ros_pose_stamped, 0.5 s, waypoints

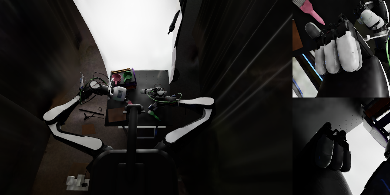R 447 -76 92, 67 74 -13, -46 54 71, 86, tips 32 127 72, 34 14 80, 23 74 6, 39 72 -7, 54 70 -19. L 403 119 111, -12 13 -98, -17 -98 -10, 35, tips 34 -105 76, 36 -43 77, 19 -74 13, 34 -73 -1, 48 -73 -14. Camera -162 -47 1163, 46 -2 -89, -7 -100 -1
right_pose: {position: {x: 0.4474, y: -0.0763, z: 0.0921}, orientation: {x: -0.016, y: 0.750, z: 0.480, w: 0.454}}
right_gripper: {position: 0.0865}
right_thumb: {thumb_x: 0.0319, thumb_y: 0.1268, thumb_z: 0.0719}
right_index: {index_x: 0.0341, index_y: 0.0141, index_z: 0.0798}
right_middle: {middle_x: 0.0230, middle_y: 0.0743, middle_z: 0.0058}
right_ring: {ring_x: 0.0388, ring_y: 0.0724, ring_z: -0.0068}
right_little: {little_x: 0.0542, little_y: 0.0705, little_z: -0.0193}
left_pose: {position: {x: 0.4032, y: 0.1191, z: 0.1107}, orientation: {x: -0.993, y: 0.081, z: 0.067, w: 0.058}}
left_gripper: {position: 0.0352}
left_thumb: {thumb_x: 0.0340, thumb_y: -0.1049, thumb_z: 0.0757}
left_index: {index_x: 0.0356, index_y: -0.0432, index_z: 0.0774}
left_middle: {middle_x: 0.0193, middle_y: -0.0737, middle_z: 0.0135}
left_ring: {ring_x: 0.0341, ring_y: -0.0733, ring_z: -0.0006}
left_little: {little_x: 0.0485, little_y: -0.0729, little_z: -0.0143}

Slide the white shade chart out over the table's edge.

right_pose: {position: {x: 0.4465, y: -0.0745, z: 0.0926}, orientation: {x: -0.017, y: 0.749, z: 0.483, w: 0.453}}
right_gripper: {position: 0.0922}
right_thumb: {thumb_x: 0.0321, thumb_y: 0.1260, thumb_z: 0.0720}
right_index: {index_x: 0.0343, index_y: 0.0150, index_z: 0.0798}
left_pose: {position: {x: 0.3188, y: 0.1036, z: 0.0373}, orientation: {x: -0.977, y: 0.145, z: 0.062, w: 0.144}}
left_gripper: {position: 0.0644}
left_thumb: {thumb_x: 0.0324, thumb_y: -0.1146, thumb_z: 0.0771}
left_index: {index_x: 0.0351, index_y: -0.0336, index_z: 0.0796}
